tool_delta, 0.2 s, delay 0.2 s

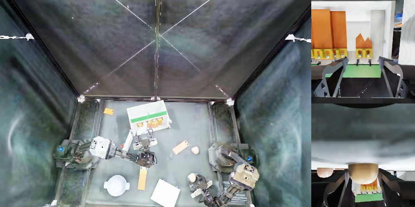R 258 1222 96, -43 50 75, -87 0 -50, 45. L -71 1120 368, -25 17 95, -97 0 -25, 60. Camera 1242, 1 89 46, 100 -2 0

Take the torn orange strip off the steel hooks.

R500500500500500500494 L497501521500500501501
